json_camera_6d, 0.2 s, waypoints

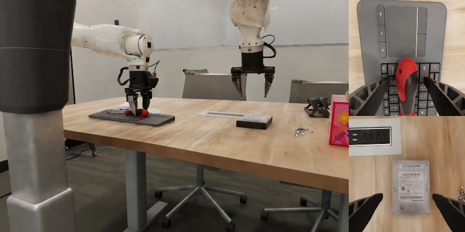R 279 -78 951, 13 90 41, 89 8 -45, 82. L -136 -17 1036, 0 98 18, -50 16 -85, 56. Camera 205, 0 -98 -18
{"right": {"position": [0.279, -0.078, 0.951], "rotation": [0.440, -0.424, 0.791, 0.888, 0.076, -0.453], "gripper": 0.082}, "left": {"position": [-0.136, -0.017, 1.036], "rotation": [0.867, 0.091, -0.490, -0.498, 0.161, -0.852], "gripper": 0.056}}

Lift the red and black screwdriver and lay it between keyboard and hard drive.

{"right": {"position": [0.279, -0.078, 0.951], "rotation": [0.440, -0.425, 0.791, 0.888, 0.076, -0.454], "gripper": 0.082}, "left": {"position": [-0.136, -0.015, 1.035], "rotation": [0.866, 0.090, -0.492, -0.500, 0.158, -0.852], "gripper": 0.014}}
